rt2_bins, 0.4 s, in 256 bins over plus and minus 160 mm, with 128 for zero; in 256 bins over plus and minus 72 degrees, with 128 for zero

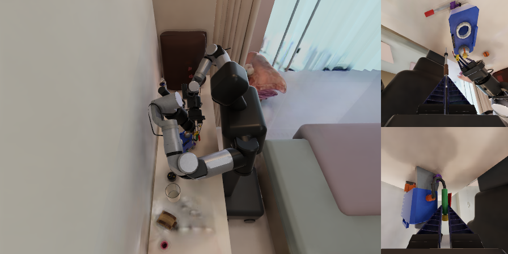R 200 -64 110, -8 80 -60, -100 -9 1, 16. L 227 22 274, -37 -19 -91, 59 -80 -7, 7. Camera 231 654 1118, 1 -61 -79, -100 -1 0

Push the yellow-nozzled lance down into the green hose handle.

0 128 128 128 128 128 128 255 109 75 120 116 131 76 255
